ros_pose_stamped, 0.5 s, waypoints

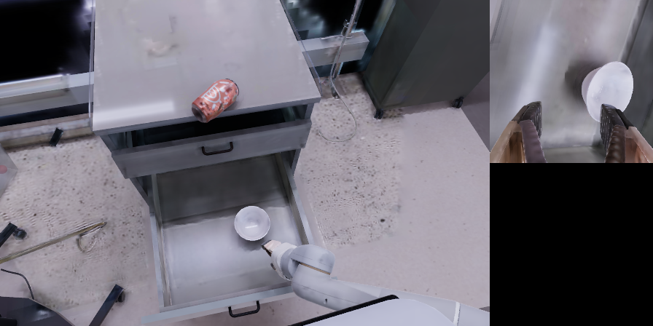R 377 -148 -347, 44 22 -87, 84 26 49, 56. Camera 157 -10 672, 47 -13 -87, -26 -97 0
pose: {position: {x: 0.3769, y: -0.1483, z: -0.3465}, orientation: {x: 0.566, y: 0.784, z: 0.225, w: 0.117}}
gripper: {position: 0.0555}

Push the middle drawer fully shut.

pose: {position: {x: 0.2075, y: -0.1559, z: -0.3019}, orientation: {x: 0.660, y: 0.737, z: 0.110, w: 0.095}}
gripper: {position: 0.0556}
